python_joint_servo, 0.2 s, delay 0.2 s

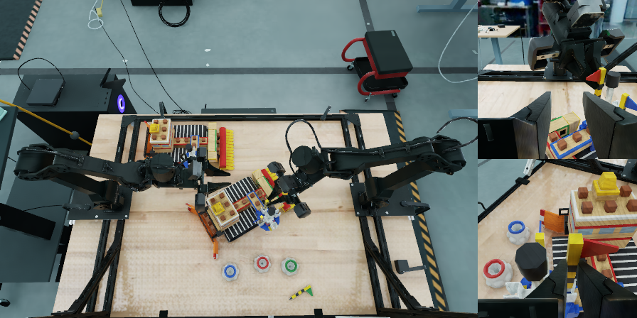R joints -1 73 49 -12 -22 -17, -55 -78 199, -37 75 -55, 90 44 0, 7. L joints 0 73 36 29 -1 -1, -1 47 252, 2 -99 -14, -100 -2 0, 25. Camera -304 19 1016, 43 -1 -90, -1 -100 0
right.servo_j([-0.026, 1.276, 0.859, -0.209, -0.380, -0.290])
right.gripper.move(0.007)
left.servo_j([-0.004, 1.270, 0.620, 0.503, -0.019, -0.020])
left.gripper.move(0.025)

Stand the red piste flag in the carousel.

right.servo_j([-0.031, 1.293, 0.812, -0.150, -0.383, -0.296])
right.gripper.move(0.000)
left.gripper.move(0.026)
